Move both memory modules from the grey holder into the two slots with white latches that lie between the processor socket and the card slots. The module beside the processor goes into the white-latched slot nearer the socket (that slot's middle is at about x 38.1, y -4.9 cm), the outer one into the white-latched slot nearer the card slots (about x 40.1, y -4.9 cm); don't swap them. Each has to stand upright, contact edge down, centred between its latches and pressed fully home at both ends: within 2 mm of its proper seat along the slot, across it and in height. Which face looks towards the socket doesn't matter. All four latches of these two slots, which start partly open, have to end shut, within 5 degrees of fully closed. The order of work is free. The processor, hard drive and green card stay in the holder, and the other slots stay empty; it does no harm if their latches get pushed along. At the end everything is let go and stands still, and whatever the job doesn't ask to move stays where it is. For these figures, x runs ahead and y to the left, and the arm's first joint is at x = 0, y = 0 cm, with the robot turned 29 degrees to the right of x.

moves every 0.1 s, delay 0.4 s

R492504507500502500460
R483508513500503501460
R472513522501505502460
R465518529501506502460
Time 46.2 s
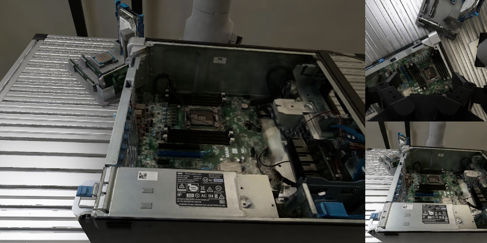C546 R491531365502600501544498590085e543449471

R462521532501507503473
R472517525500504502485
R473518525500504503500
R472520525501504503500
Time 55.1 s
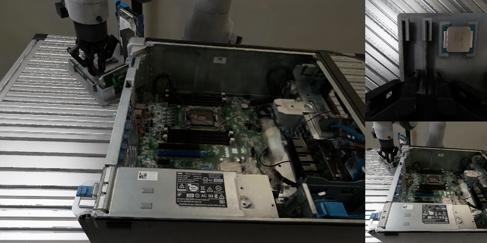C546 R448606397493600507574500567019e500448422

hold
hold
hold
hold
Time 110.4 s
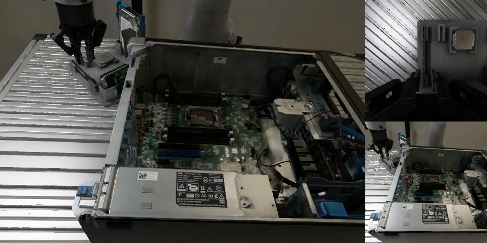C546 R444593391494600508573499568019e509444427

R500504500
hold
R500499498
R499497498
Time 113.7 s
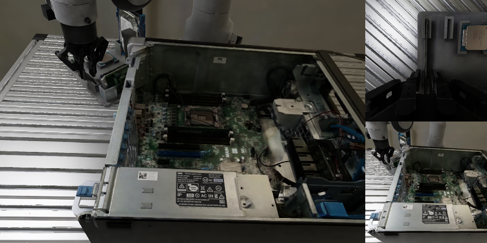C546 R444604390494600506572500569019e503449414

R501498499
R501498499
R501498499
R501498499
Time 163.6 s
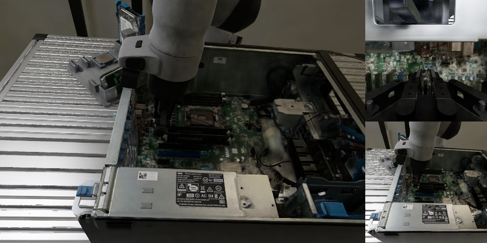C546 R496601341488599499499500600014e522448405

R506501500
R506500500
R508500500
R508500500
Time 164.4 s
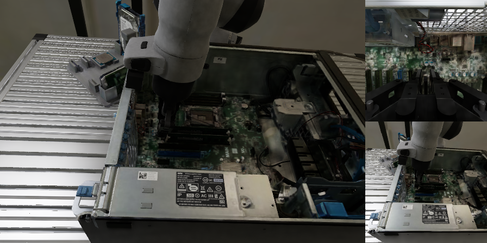C546 R497601341488599500500500600014e523448405

R508500500
R508500500
R508500500
R508500500
R508500500
R508500500
R508500500
R508500500
R501500500
R495500499
R490499499
R486498499
R485491499
R484483499
R486472498
R489463498
R496463498500498499540
R501465498499499499540
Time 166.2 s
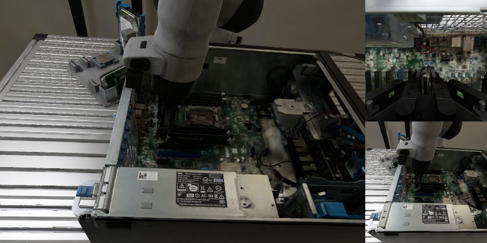C546 R497601341488599500500500600014e522448406

R514468499499499497540
R527470500499498495540
R537476501500499494540
R540480502499500493536
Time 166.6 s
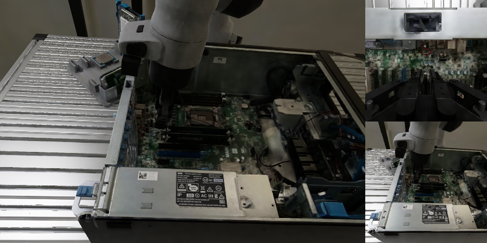C546 R496594341488599501501499600014e522445412

R536485502499500493525
R523491503499501495513
R517493502500501495500
R514494502500502495500
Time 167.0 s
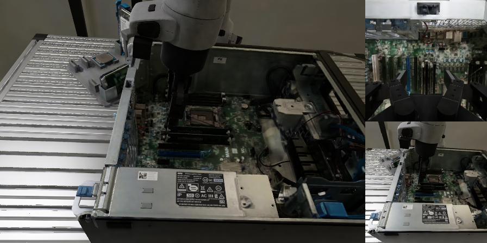C546 R503585340491600501499499600066e522443422

R514494501500502495500
R514493500499501496500
R513493499499501496500
R512493500499501496500
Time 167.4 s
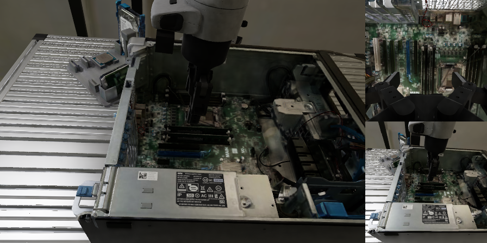C546 R512582340495600501498499600085e523442427

R512494500499501496500
R511494500499501496500
R510495500499501496500
R507496500499501496500
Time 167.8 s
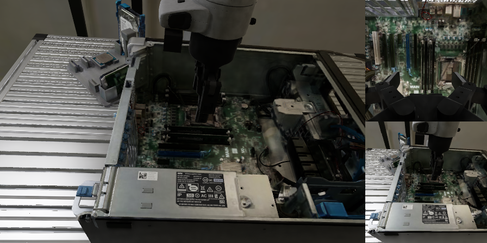C546 R515581340496600501498499600085e523442428

R504496500499501497500
R502497500499501497500
R502497500499501497500
R502497500499501497500
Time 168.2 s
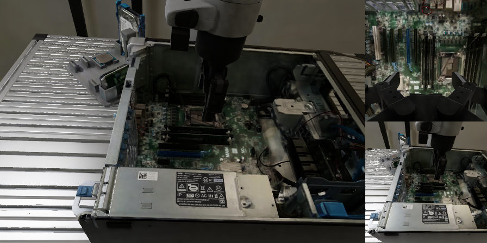C546 R518580340498600501498499600085e523442429

R501497500
R500498500
hold
hold
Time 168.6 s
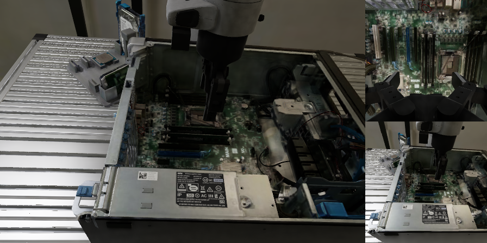C546 R519580340499600500499500600085e523442429

R498501500
R498501500
R498501500
R498501500
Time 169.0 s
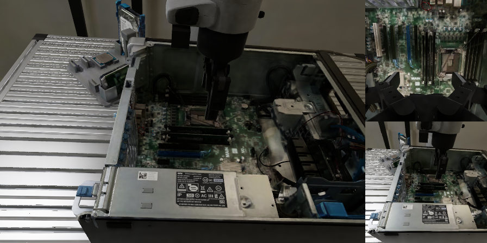C546 R519579340501600500499500600085e523441430

R498500500
R498500500
hold
hold
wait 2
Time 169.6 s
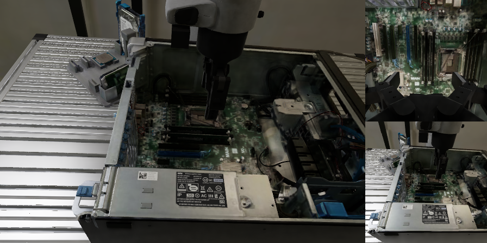C546 R519579341501600500499500600085e523441430

hold
hold
hold
hold
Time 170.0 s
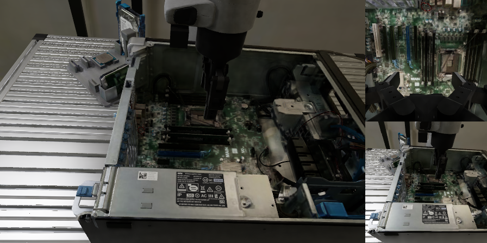C546 R519579341501600500499500600085e523441430

done
